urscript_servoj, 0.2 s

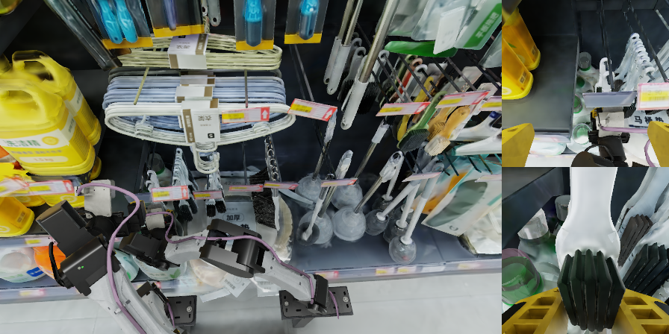R joints 73 137 92 1 62 38, 292 242 346, 94 7 -33, 9 -99 6, 29. L joints 41 40 65 -65 32 24, 191 283 597, 84 3 -55, 4 -100 -1, 94. Camera -161 -26 1245, 57 -3 -82, -6 -100 0
servoj([1.2783, 2.3889, 1.5979, 0.0168, 1.0864, 0.6570]) # right
rq_move(176) # right
servoj([0.7201, 0.7023, 1.1431, -1.1415, 0.5513, 0.4247]) # left
rq_move(0) # left

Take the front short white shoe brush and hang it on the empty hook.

servoj([1.3233, 2.3142, 1.6071, -0.2336, 1.0033, 0.8073]) # right
rq_move(255) # right
